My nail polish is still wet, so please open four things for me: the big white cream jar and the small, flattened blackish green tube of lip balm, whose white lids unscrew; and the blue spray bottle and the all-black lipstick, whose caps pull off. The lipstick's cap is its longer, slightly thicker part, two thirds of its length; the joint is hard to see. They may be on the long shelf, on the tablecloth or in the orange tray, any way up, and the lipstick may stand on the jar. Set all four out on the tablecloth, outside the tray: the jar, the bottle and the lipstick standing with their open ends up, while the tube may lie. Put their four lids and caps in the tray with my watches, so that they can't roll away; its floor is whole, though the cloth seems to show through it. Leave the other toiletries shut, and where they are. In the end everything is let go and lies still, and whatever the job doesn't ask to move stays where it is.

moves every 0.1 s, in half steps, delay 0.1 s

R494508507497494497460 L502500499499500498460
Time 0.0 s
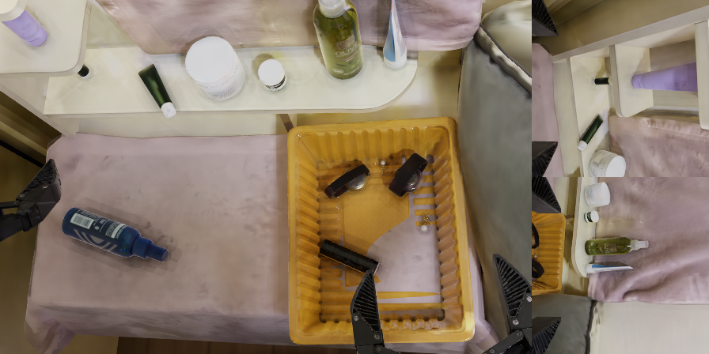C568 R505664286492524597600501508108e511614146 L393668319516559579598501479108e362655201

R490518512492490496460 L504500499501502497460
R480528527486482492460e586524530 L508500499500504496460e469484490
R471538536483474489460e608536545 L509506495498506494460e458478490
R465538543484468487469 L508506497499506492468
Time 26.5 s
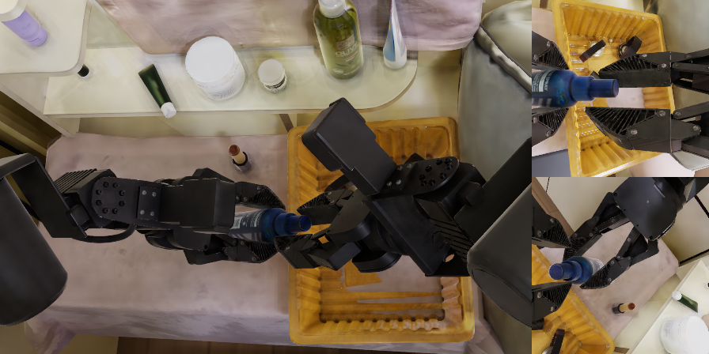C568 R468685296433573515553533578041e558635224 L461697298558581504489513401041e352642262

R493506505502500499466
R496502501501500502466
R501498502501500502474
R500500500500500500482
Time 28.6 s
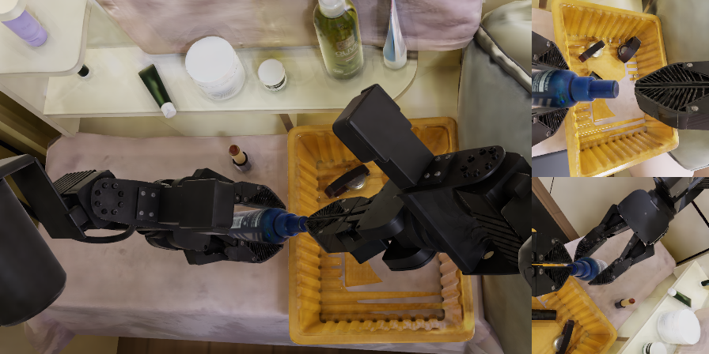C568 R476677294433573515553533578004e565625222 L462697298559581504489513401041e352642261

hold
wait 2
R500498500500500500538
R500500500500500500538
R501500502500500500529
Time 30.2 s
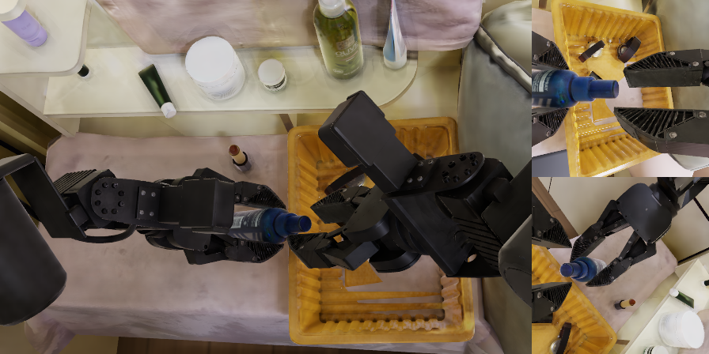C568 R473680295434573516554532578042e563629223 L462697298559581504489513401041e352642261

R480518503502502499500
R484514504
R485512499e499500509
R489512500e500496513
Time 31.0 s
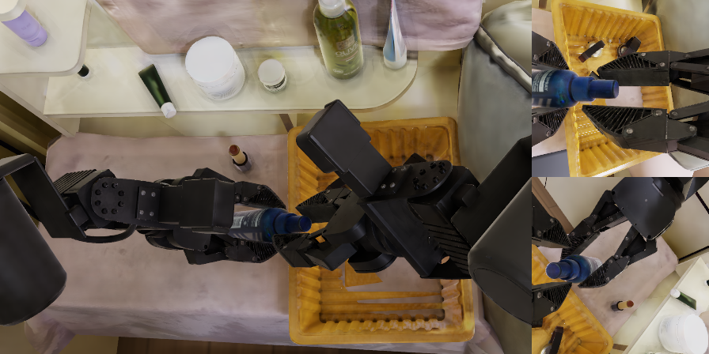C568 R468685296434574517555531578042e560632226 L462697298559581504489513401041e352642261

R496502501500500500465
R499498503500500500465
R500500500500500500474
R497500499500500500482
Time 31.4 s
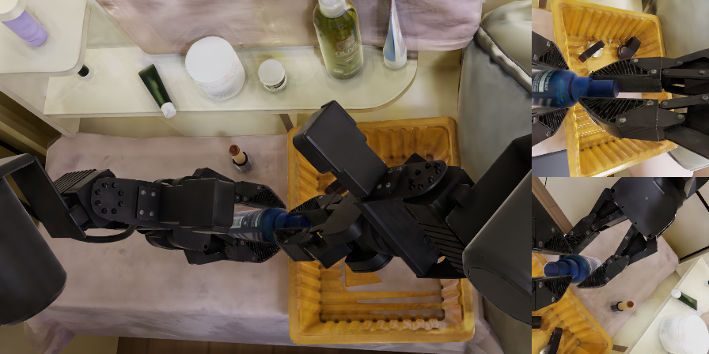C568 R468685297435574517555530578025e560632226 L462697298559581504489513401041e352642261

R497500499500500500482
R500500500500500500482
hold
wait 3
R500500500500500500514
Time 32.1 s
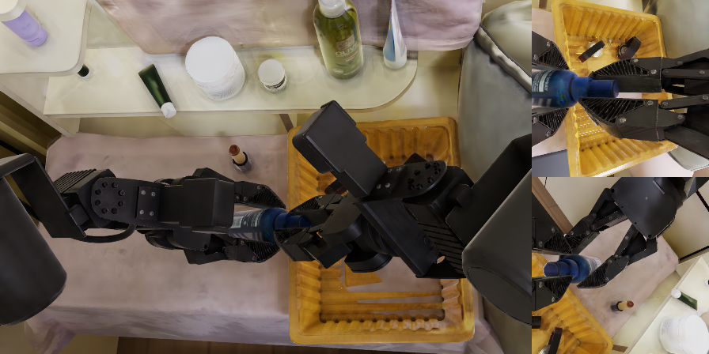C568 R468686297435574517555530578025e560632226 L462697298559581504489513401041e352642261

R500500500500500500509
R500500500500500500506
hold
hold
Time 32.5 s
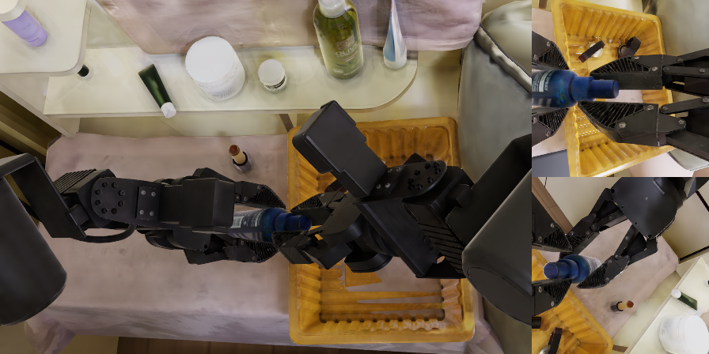C568 R467686297435574517555530578033e560632226 L462697298559581504489513401041e352642261

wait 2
R502496499
R506494498
R508492499
R508492499
R504496500500500500474
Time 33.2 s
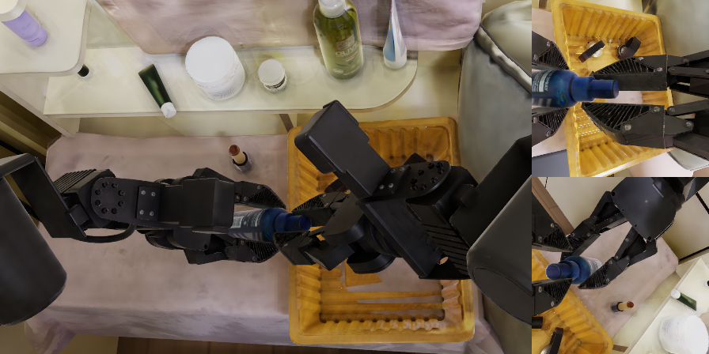C568 R468684296434574517554531578033e560632226 L462697298559581504489513401041e352642261

R504500500500500500474
R503500501500500500481
R500500500500500500489
R500500500500500500489
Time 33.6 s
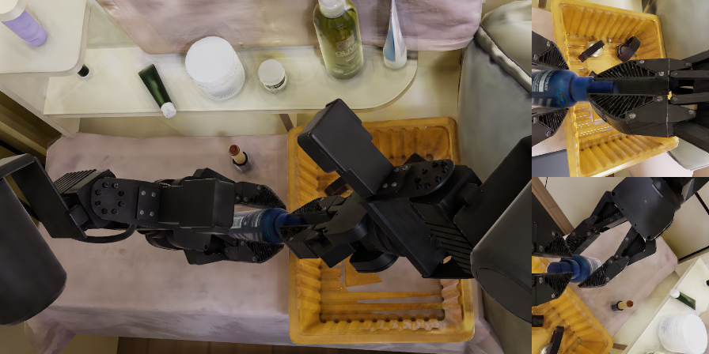C568 R469684296434574517554530578018e561631225 L462697298559581504489513401041e352642261

R500500500500500500489
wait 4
R508492497
R515482494
R523474494 L496502501
R526470495 L491508503
R529466498 L484514508500496504490
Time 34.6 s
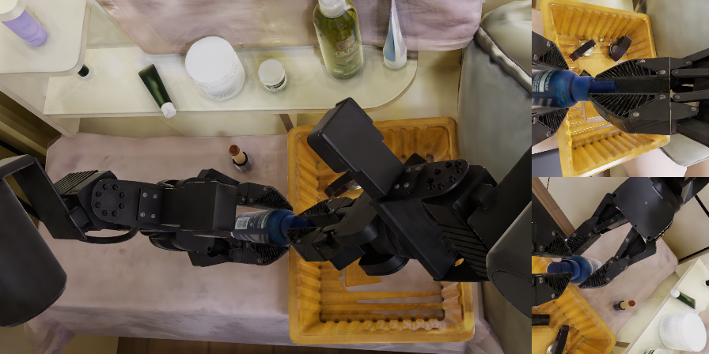C568 R472681295434574517554531578019e563628224 L464694297561579504488514402041e352642261

R529466498 L482516509500496504490
R521474494 L496504501
R520480497
R513488500
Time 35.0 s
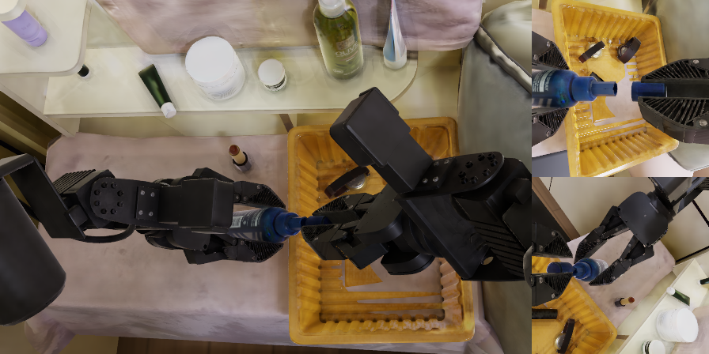C568 R476675294434573517554531578019e567623222 L462697298559581505489513401041e351642261

R507496502
hold
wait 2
R503504501499500496490 L500492511501494497490
R506508498498502494490 L499482520504488492490
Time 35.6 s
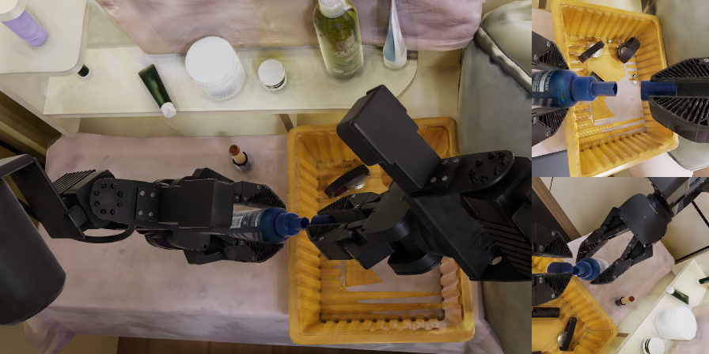C568 R478674294435574517555531578019e567621221 L462696299559581505490514401041e351642260

R511516496498502490490 L497466537505478485490
R516526492497502486490 L495456549505470479490
R517532489496502482490 L493452556507466478490
R521534488494504479490e501494525 L493452551507466478490
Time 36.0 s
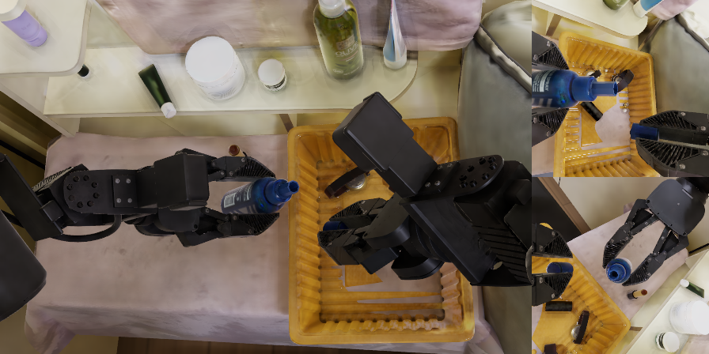C568 R481679292442580516558527576018e567622223 L461690308565573519509518402041e350645254

R522534490496504478490e502488529 L490456548506468476490
R528538490495502476490 L481460547506468476490
R527540486494502479490 L465472543507468478490
R525538487495502481490e496498523 L457480539506468476490
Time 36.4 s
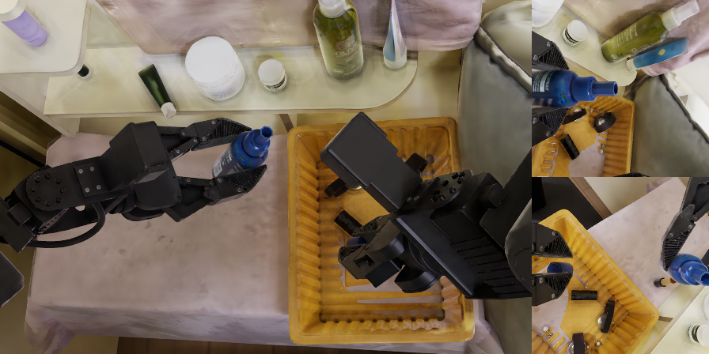C568 R486686290456589515564520574018e566622228 L457681319569561539534520408041e350650243

R525538487495502481490e500488523 L443496531505468479490
R529536487494504479490 L434506524504470482490
R520526491497502486490 L449510512501480487490
R514522491498500490490e503486514 L446516509502482489490
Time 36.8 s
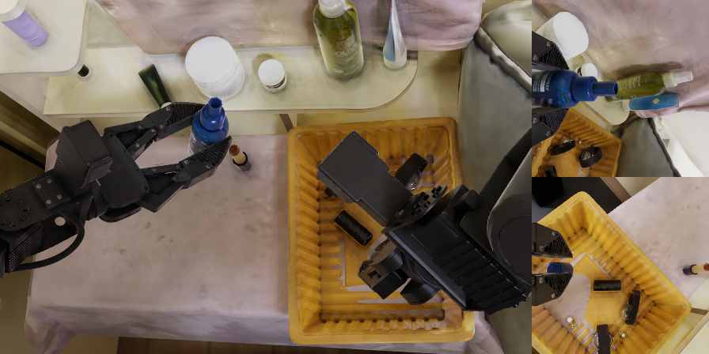C568 R492693287469594513568513572018e565622232 L447679325567548556555518418041e349652227

R519526489497502486490e504482518 L436516513504480488490
R525530487494502485490 L425528511502478489490
R513518495497502491490 L455520504499486492490
R511520494497500492490 L455520499500488494490
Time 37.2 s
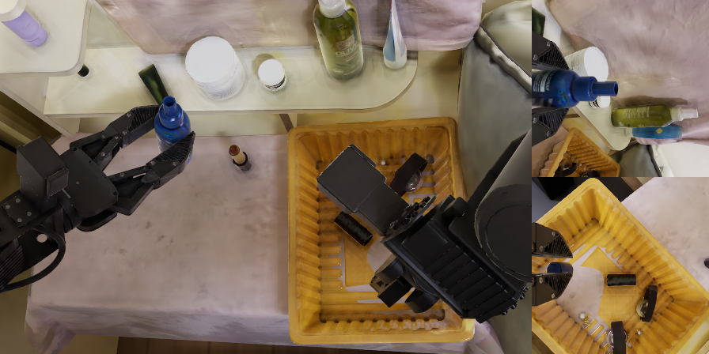C568 R495698285477597511570509571018e565621235 L435682328563541566567515427041e346650216

R516528492498502488490e502486516 L444516504505486490490
R520534486497502486490e502484518 L427530504502482489490
R518522491498500490490 L449526502500488494490
R509524497498500494490 L452522503500488494490
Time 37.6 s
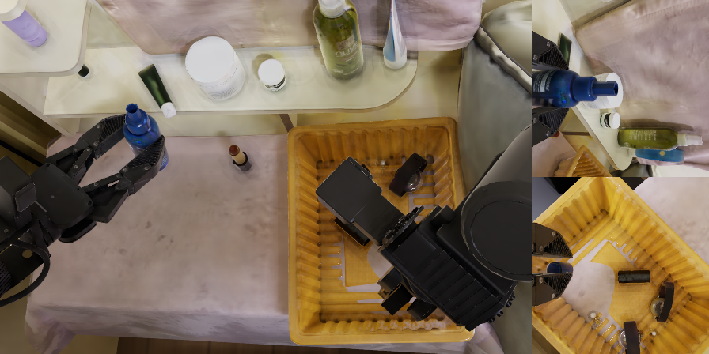C568 R498703283484598509571505570018e565620237 L424686328559536572574511434041e346648208

R506532500498502494490 L443518506503486490490
R504538494e496502508 L427530505502482489490
R504526492e503492508 L451522501502488493490
R505518496 L453522500502488493490
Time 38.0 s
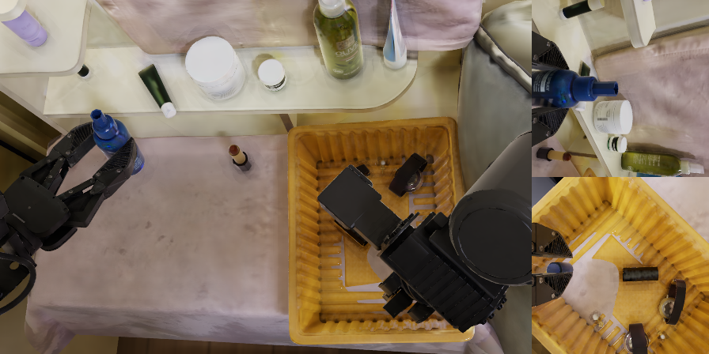C568 R499709283487599509572504569019e564621238 L412689329554531578581508441041e347647202

R503520501 L444518504503486490490
R500522500 L437526504501484491490
R499518496 L452520503502488493490
R497514497e499494509 L465518502502492493490
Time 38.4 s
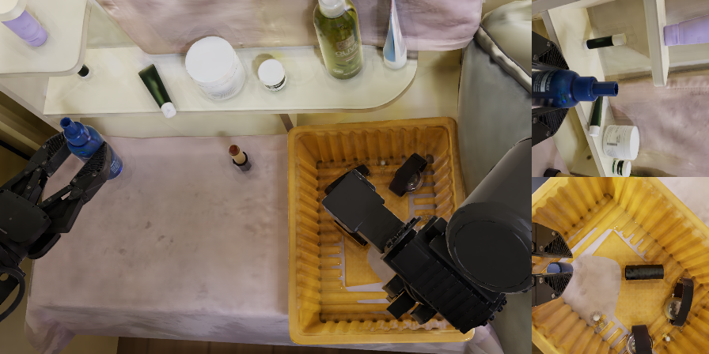C568 R500713283487599509572503569019e564621238 L402693330548526584586504450041e349647199

R497512499e500492511 L471516502502494493490
R504508500 L475514503500494496490
R504506500 L480510503501494497490
R502504499 L484506504
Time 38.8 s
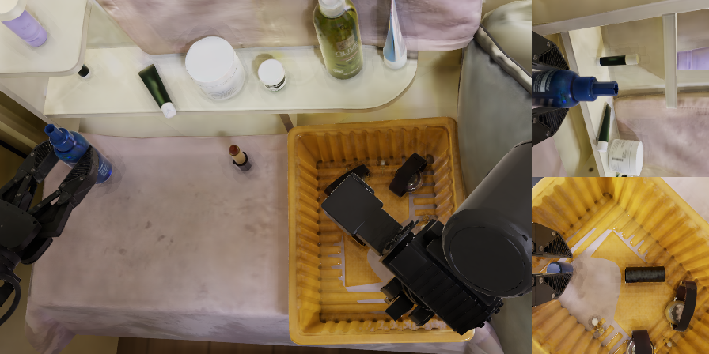C568 R499715283487599509572503569019e564621239 L396697330545524586589501454041e351648198

R502504499 L488506502501496497490
R502508499 L494506502
R500508500 L499512503
R499508498e499496509 L503512501
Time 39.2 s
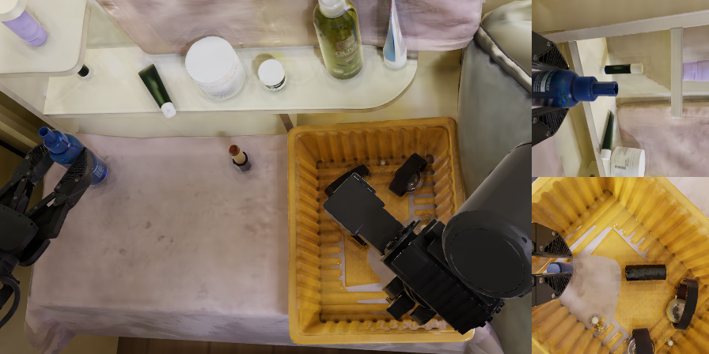C568 R500715283487599509572503569019e564621239 L393698331543523587590501456041e352649198

R499508498e499494509 L504510500
R503504501 L504504500
L504500500
L504500500
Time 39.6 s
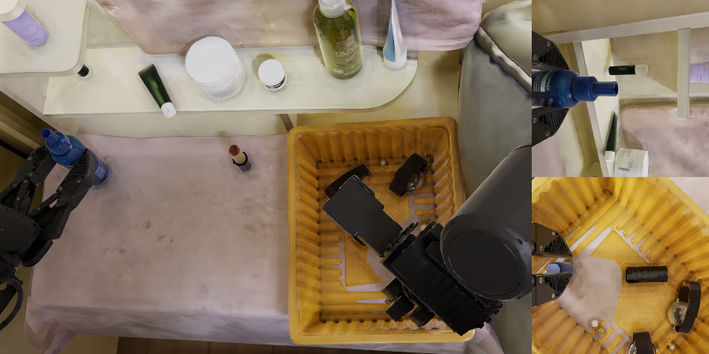C568 R499716283487599508572503569019e564620239 L393700331543523587590501456041e353649199

L504500500
hold
hold
hold
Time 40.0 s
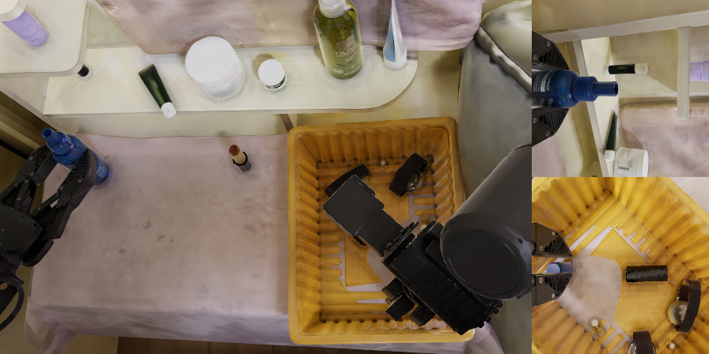C568 R499717283487599508572503569019e564620239 L393700331543523587590501456041e353650199

hold
R500500500501500497514 L500500500500500500520
R500500500501500497513 L500500500500500500520
R499500498500500500511 L500500500500500500517
L500500500500500500507
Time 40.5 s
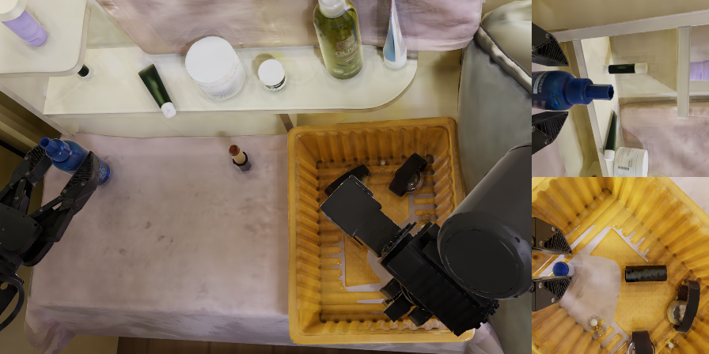C568 R499716283488599509572503569028e564620240 L394700331543523587590501456056e353650199

hold
hold
hold
hold
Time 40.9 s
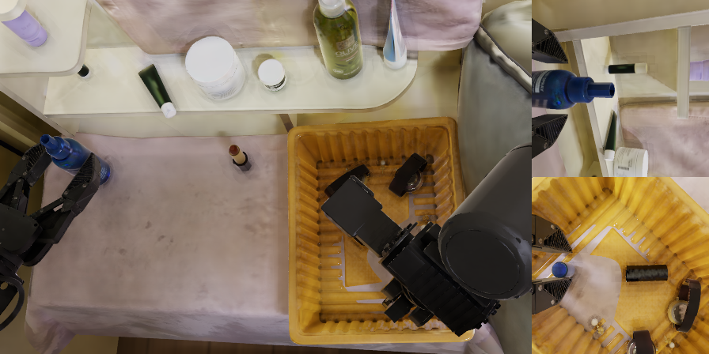C568 R499717283488599509572502569030e564620240 L394700331543523587590501456060e353649198

R502480499 L492494484
R503462497 L485488469
R506440504 L480486456501502502482
R504428505 L479482450501502504482
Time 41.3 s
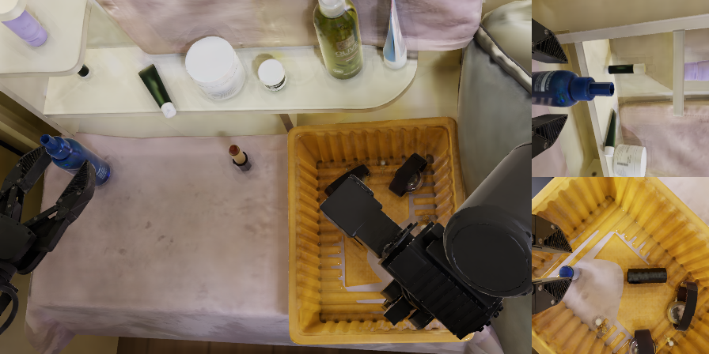C568 R499711281488599508572503569030e565618239 L392698327543522587589501455058e352647196

R504432511 L481484454501500504486
R483446523507500502510 L495488470508502510495
R462456535513502506510 L511492483513506517500
R447458536514502508507 L517494487513506519500
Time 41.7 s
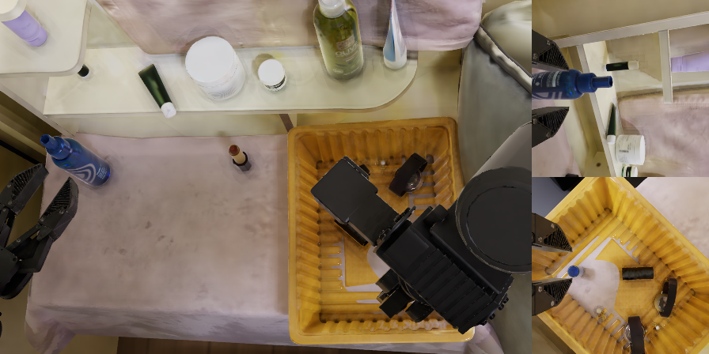C568 R497700283487599511573502569035e566614241 L391695320544521587588508454043e349643190

R445462537514504508500 L517496489513506517500
R442468540514504510500 L517496489513506517500
R440472539514504510500 L517496489513506519500
R462480525508502505500 L511498494508504510500
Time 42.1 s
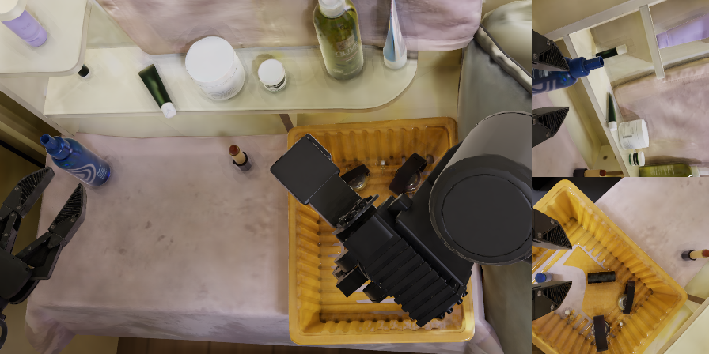C568 R487693291482596521575500566039e564616245 L395693318546518587584525451043e350643189

R460480523508502505500 L511498494508504510500
R450476533513504506500 L514494493513506517500
R437474536514504510500 L518492491513506519500
R461484521507502506500 L511498494508504510500
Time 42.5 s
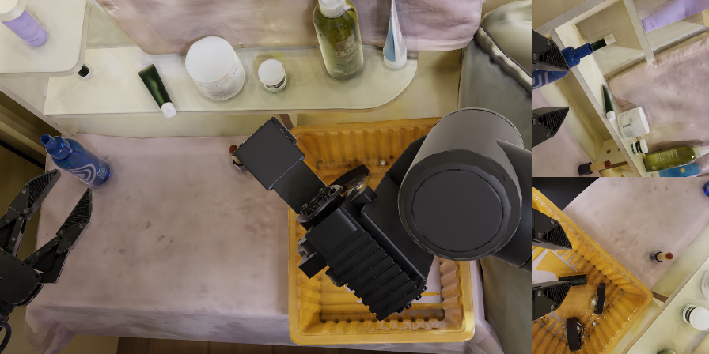C568 R477688297479593529577498564039e560619249 L398692316547516587579537450043e349643190

R461484523508502505500 L512496493508504510500
R451482535514504508500 L515496494512506515500
R437478536516504509500 L521490492513506517500
R460488519508502505500 L511494496508504510500
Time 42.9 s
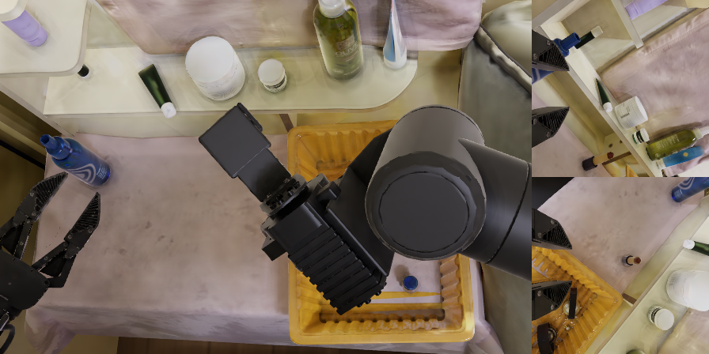C568 R468684304475589537579496561039e556623252 L401691315549514586573548451043e349643190

R458492518509502507500 L513494495508504510500
R448490532514504510500 L518496496513506517500
R436488534515504512500 L524492495515506518500
R458494520509502507500 L514492497510504509500
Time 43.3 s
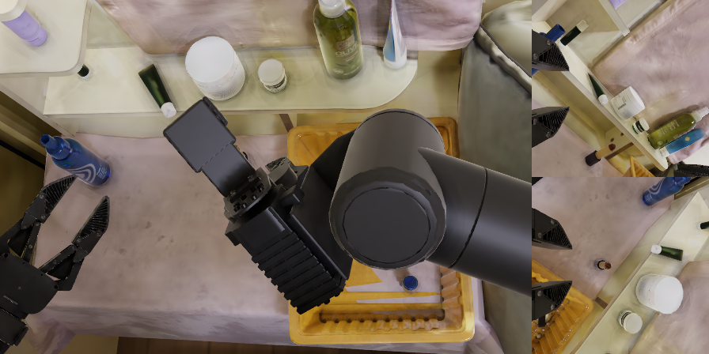C568 R459681310471584546581495559039e551628255 L404691314551513585565559452043e349643190

R458500520511504507500 L516492498508504510500
R448502532516506509500 L522492501512504515500
R435504530517506513500 L526490501514506516500
R459504515509502507500 L517494500508504510500
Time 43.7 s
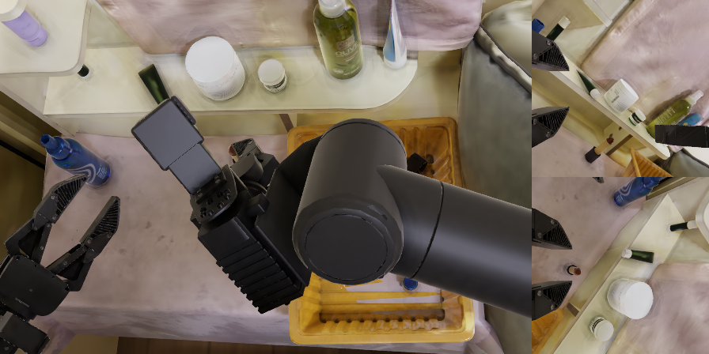C568 R449680317468576557583493555039e545633256 L408689313553511584557569455043e349643190

R463506509507502506500 L514494503507502508500
R463504522511504507500 L518494502508504510500
R461508515509502507500 L518494502508504510500
R468508512507502506500 L514494503507502508500
